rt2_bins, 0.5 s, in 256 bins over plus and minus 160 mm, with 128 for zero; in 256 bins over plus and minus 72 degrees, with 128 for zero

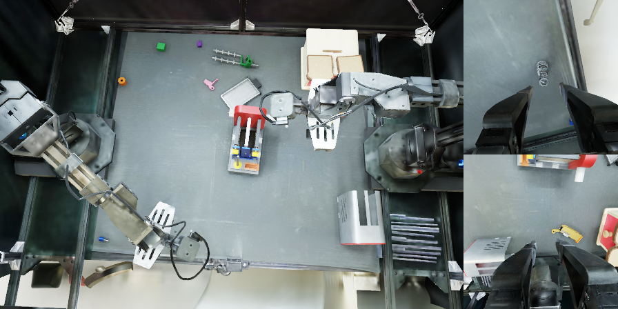R -2 -169 259, 0 9 -100, 100 -1 0, 24. L -248 196 85, -1 -1 -100, -95 31 1, 34. Camera -277 1 1035, 26 2 -97, 4 -100 -1

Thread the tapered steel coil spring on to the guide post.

0 128 128 128 128 128 128 156 128 128 124 128 128 128 106
